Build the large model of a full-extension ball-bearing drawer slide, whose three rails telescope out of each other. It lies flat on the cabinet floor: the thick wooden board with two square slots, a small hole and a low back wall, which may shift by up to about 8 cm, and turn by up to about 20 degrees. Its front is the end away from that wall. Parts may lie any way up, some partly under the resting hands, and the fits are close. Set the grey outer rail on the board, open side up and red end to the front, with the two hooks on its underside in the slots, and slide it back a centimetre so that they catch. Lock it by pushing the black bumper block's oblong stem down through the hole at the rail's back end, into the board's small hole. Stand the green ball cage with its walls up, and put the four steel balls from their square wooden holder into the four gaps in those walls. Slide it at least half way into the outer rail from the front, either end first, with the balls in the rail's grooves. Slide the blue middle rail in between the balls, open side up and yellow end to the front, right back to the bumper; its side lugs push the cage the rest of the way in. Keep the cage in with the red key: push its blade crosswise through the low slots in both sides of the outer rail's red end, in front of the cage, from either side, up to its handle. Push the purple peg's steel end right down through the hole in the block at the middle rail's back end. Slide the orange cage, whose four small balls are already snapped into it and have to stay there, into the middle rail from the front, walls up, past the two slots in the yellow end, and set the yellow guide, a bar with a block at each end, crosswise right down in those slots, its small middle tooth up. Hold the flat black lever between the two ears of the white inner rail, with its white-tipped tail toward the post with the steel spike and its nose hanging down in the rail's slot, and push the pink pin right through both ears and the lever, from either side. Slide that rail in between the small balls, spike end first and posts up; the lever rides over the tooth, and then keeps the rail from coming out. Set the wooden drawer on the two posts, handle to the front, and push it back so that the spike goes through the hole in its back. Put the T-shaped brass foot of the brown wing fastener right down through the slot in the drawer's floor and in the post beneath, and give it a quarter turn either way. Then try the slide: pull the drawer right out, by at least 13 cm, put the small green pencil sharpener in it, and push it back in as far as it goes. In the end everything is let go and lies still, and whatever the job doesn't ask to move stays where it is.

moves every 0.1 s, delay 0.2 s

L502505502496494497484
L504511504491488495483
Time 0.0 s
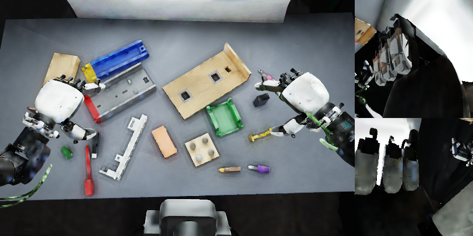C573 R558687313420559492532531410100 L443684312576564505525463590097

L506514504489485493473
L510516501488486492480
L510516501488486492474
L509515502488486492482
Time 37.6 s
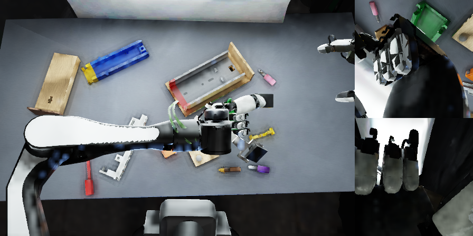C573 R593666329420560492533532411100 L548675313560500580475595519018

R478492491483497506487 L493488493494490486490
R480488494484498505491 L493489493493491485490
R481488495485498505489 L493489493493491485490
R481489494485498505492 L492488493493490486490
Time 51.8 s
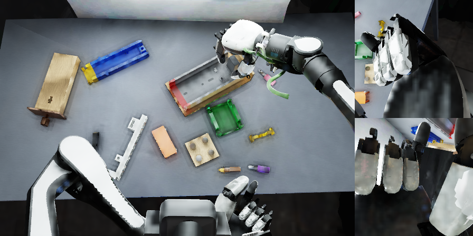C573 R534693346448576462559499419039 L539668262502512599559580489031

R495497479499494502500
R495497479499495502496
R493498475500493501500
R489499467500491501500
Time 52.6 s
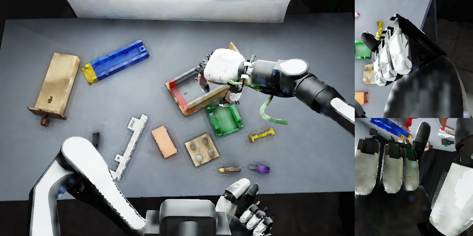C573 R523695325458577452576500435039 L539668261502512599559580489031

R492498478499494501500
R492498479499494501500
R491499476500492501500
R489501469500490501500
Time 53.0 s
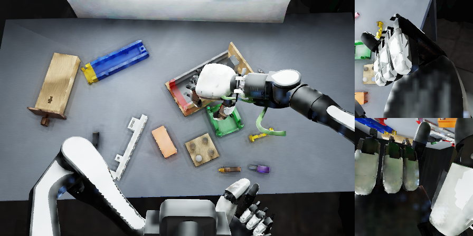C573 R518696315463576447582500443039 L539668261502512599559580489031

R493499478500493501500
R492501479500494501500
R491504478501493500500
R490504475499493500500
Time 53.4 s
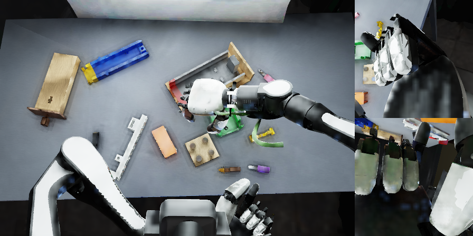C573 R514698305469576443588501453039 L539668261502512599559580489031

R491502478499494501500
R493505485500495501500
R496507490499497501500
R497507494
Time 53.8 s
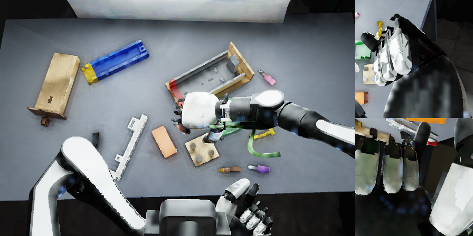C573 R511700297475577442592500461039 L539668261502512599559580489031

R498505496499499501500
R499503497
R499502498500499501500
R499503498
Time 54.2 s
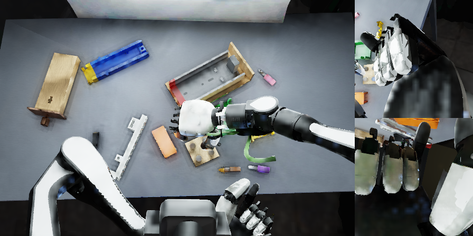C573 R509704294477577441593500464039 L539668261502512599559580489031

R499503498499499501500
R499501498
hold
R501497502
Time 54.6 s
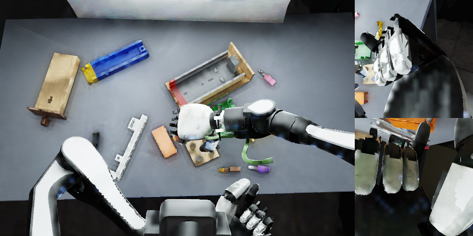C573 R508707293478577440594500466039 L539668261502512599559580489031

R501497503
R502497503
R502497503
R501498502
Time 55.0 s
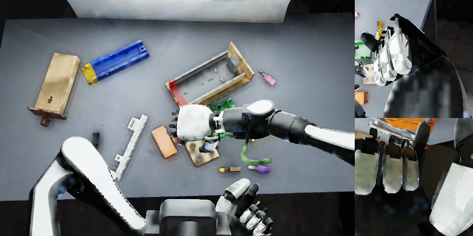C573 R508707292478577440594500466039 L539668261502512599559580489031

hold
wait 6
R500504501
R500509502
R500508501
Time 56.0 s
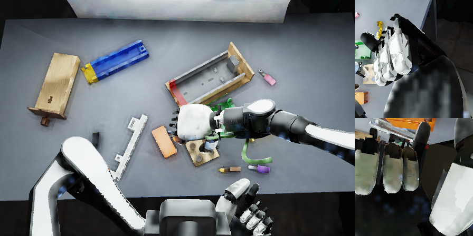C573 R508707293478577440594501466039 L539668261502512599559580489031

R499509498
R498509497
R498509497
R498509497
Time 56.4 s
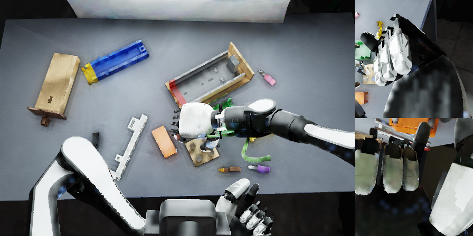C573 R509709294477577440594501465039 L539668261502512599559580489031

R498509497
R498509496
R498508496500500500462
R498507496500500499462
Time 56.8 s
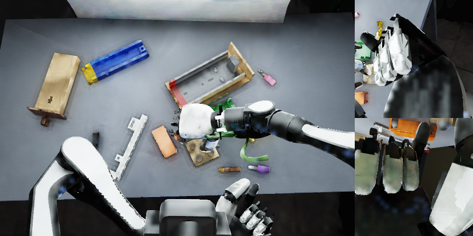C573 R509711294476576440594502465039 L539668261502512599559580489031

R498507495500499499478
R500505496
R499504496
R499504495
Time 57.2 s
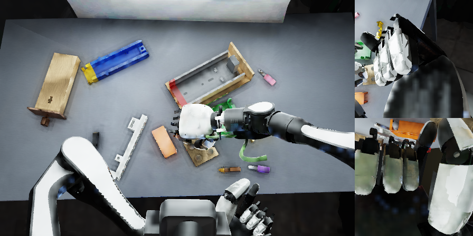C573 R509712294475576440593502464007 L539668261502512599559580489031

R499504496
R500504497
R500504497
R499503497
R500503497
R500503497
R500503498
R500504498
R500504497
R499503497
R500503497
R500504497
R500503497
R500500499500500499535
R500497501500500500535
R501498500500500500525
R503499500500500500516
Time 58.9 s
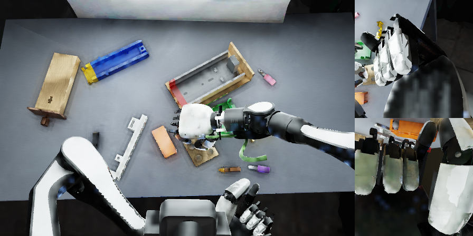C573 R508711294475576440593503464014 L539668261502512599559580489031

R503500500500500500511
R504500501500500499508
R504500501500500499507
R504500501500500499506
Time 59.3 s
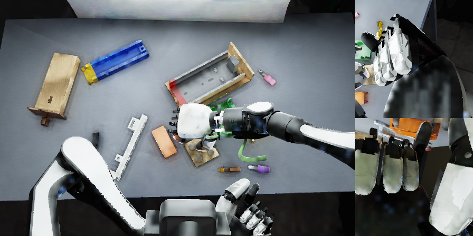C573 R507711294475576440594503465028 L539668261502512599559580489031

R504500501501500499506
R503500501501500500506
R501500500500500500506
R501500500499501500505
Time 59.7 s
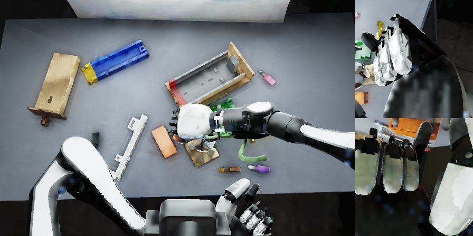C573 R508711294475576440594503465029 L539668261502512599559580489031

R501500500500501500505
R501500501500500500505
R501500501500500500505
R500500500500500500505
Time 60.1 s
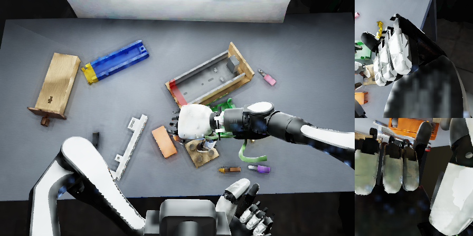C573 R508711294475576440594503465030 L539668261502512599559580489031

R500502498501500500505
R501503495501500500505
R502504494501500499505
R501506494499500499505
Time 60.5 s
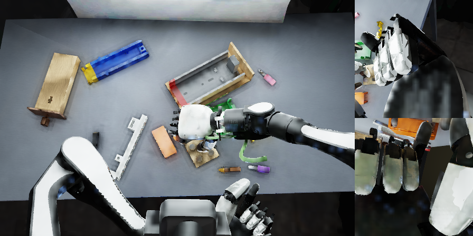C573 R508711294475577441594504465030 L539668261502512599559580489031

R500509494499500499505
R500508495499500499505
R499508494498499499467
R500508494499499499467
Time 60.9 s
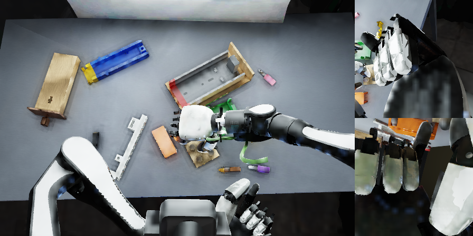C573 R508711294474577442593505464030 L539668261502512599559580489031

R498507495500499499482
R497505496500499499492
R497506497500499499493
R497506497500499499493
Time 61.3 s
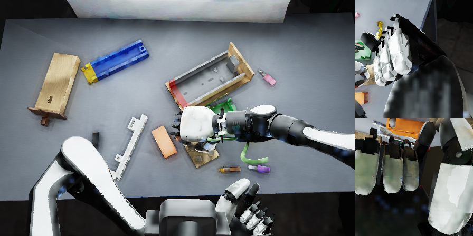C573 R509711293474576441593504464011 L539668261502512599559580489031

R497505496
R497505496
R497505496
R497506497
R497506497
R497505496
R497505496
R497505496
R497505497
R497506497
R497506496
R497505496
R497505496
R499503499500500499526
R500500501500500500526
R500500500495506501517
R500500498490511502512
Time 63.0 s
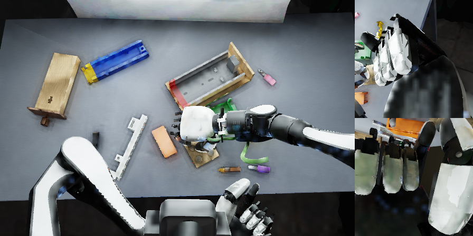C573 R509711293474576441593505465015 L539668261502512599559580489031

R500500497488513502509
R499501497488513502507
R499501497493508501506
R499501497497503500506
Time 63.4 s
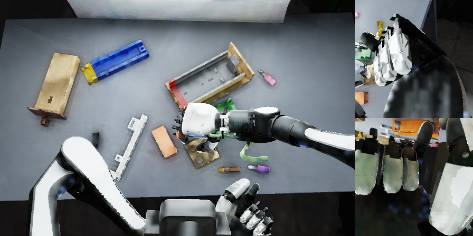C573 R509711293463568437587503451024 L539668261502512599559580489031

R498501497498500500506
R498501497499500500506
R498501498500499500506
R498501498500500500505
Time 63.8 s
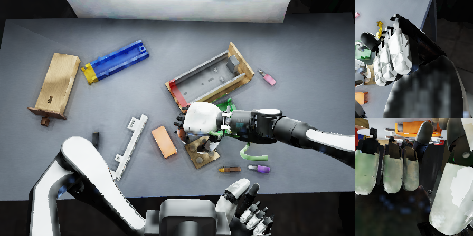C573 R509711293459565436585501447025 L539668261502512599559580489031

R498501498500500500505
R498500498499500500505
R498500498499500500505
R498501498500499500505
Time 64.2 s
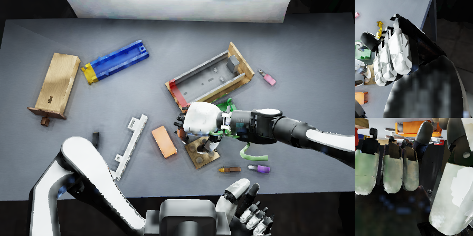C573 R509711293459565436585501447025 L539668261502512599559580489031

R499501498500499500505
R499500499500499500505
R499500499500499500505
R499500499500500500505
R499500499500500500505
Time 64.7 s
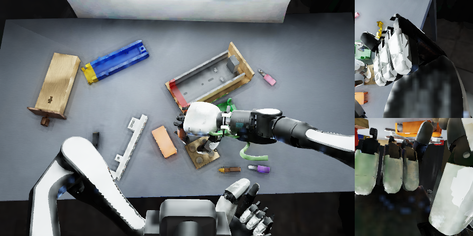C573 R509711293459565436585500447025 L539668261502512599559580489031

R499500499499500500505
R499500499499500500505
R498501496500500500505
R497502493500500500505
R497502491500500500505
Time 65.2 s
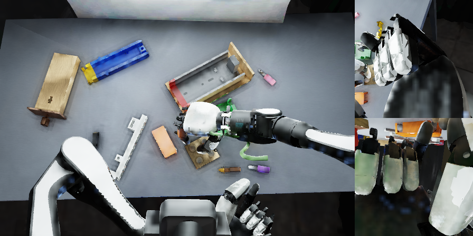C573 R509711293459565436585500447025 L539668261502512599559580489031

R498503493499500500505
R499505495498500500505
R500505497498500500505
R500505496499500499505
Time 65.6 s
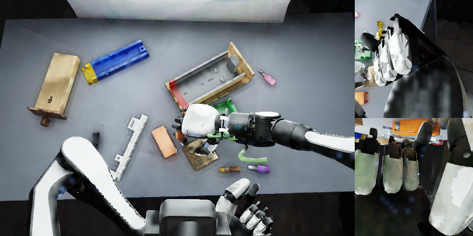C573 R508711292459566437585502447025 L539668261502512599559580489031

R500505496499500499505
R500505496499500499505
R500505496499500499505
R500505496499500499505
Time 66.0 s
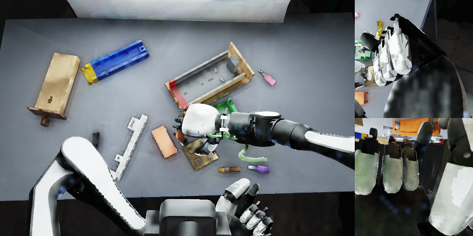C573 R508711292458565436585502447026 L539668261502512599559580489031

R500505496499500499505
R500505496
R500505496
R500505496
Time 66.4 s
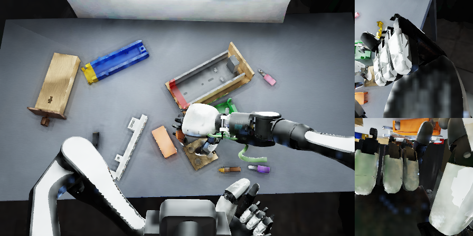C573 R508711292458565436584502447026 L539668261502512599559580489031

R501505496
R500505496
R500505496
R502504500
R503504503
R503499502
R503493502
R501494499499500496500
R500495499498501494500
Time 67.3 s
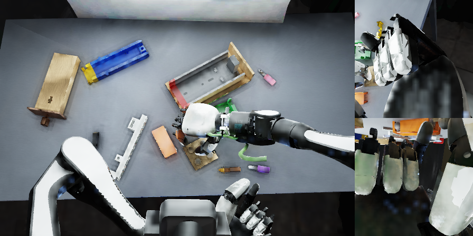C573 R508711292459564435585501447026 L539668261502512599559580489031

R498495501498501494500
R497495501498500495500
R498496503
R498496503
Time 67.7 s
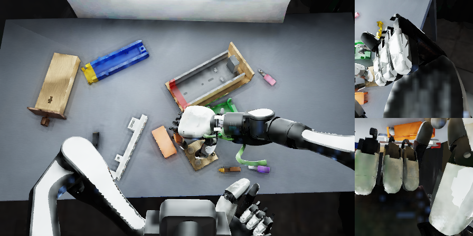C573 R507711289464564432584491447026 L539668261502512599559580489031

R499496503
R499496503
R499496503
R499496503
R499496503
R499496503
R500497502
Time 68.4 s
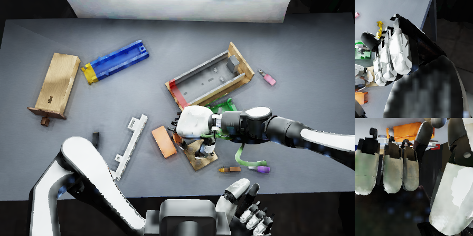C573 R507711289466564431584489448026 L539668261502512599559580489031

R500498502
R501498502
R501499502
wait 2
R500501500
R500502500
R499503500
R499504500
R499505500
